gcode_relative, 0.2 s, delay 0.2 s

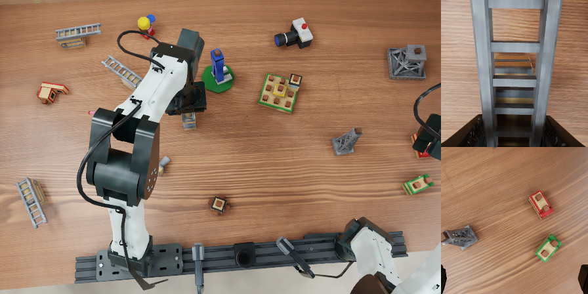R 172 -378 276, 47 -24 -85, -48 -88 -1, 95. L 366 117 62, 1 -1 -100, 4 -100 1, 31. Camera -4 50 883, 31 -1 -95, -7 -100 -1

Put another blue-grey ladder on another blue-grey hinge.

T2 G91 G1 X-0.3 Y0.3 Z-0.1 A0.0 B0.0 C0.0 S15.3
